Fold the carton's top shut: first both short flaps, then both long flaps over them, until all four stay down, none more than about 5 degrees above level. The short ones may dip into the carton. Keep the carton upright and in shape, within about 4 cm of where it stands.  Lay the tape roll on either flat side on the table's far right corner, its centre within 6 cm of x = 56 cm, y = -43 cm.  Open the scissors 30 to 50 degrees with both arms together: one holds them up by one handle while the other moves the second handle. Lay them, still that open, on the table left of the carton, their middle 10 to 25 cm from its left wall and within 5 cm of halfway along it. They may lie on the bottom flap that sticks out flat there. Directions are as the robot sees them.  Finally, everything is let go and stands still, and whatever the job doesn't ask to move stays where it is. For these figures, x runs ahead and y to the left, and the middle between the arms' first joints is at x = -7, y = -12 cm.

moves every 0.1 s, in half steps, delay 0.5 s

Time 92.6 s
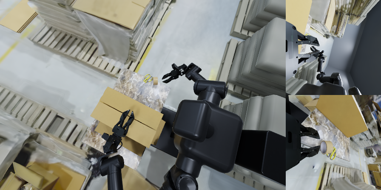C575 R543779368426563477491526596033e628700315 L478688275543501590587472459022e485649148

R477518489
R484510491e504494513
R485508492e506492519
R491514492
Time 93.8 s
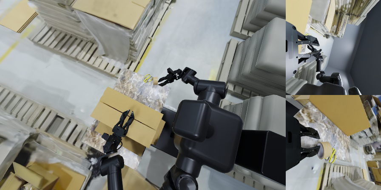C575 R533787363424562480496525597033e626701316 L478688275543501590587472459022e485649148

R491506499
R491506499
R491506497
R489506497e498498513
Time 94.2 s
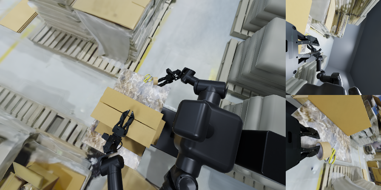C575 R531788362424562480496525597033e625701318 L478688275543501590587472459022e485649148

R491508497e499496515
R492508496
R492506496
R489506499
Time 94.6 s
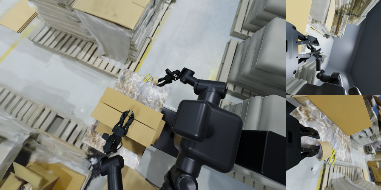C575 R530789362424562480496525597033e624701318 L478688275543501590587472459022e485649148

R491506499
R493504498
R497502499
hold
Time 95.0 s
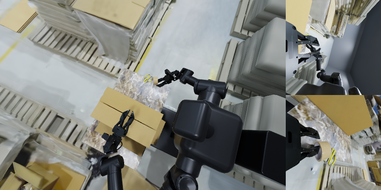C575 R528791362424562480496525597033e623701320 L478688275543501590587472459022e485649148

hold
R497500499500500500466
R497500499500500500466
R497500499500500500475
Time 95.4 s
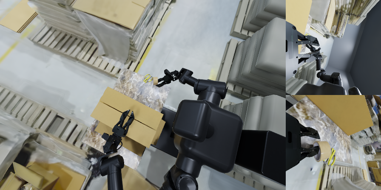C575 R527792362424562480496525597033e622702320 L478688275543501590587472459022e485649148

R504500499499500498488
R506500498499500498488
R504500499499500498488
R503470501513492500490
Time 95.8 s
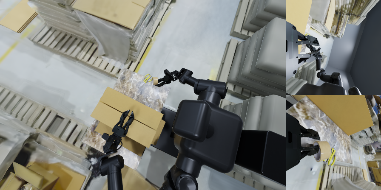C575 R527791362424562481496525597018e622702320 L478688275543501590587472459022e485649148

R503438501528486501490
R496432506535482503490
R491444505534482501490
R475456508534482501490
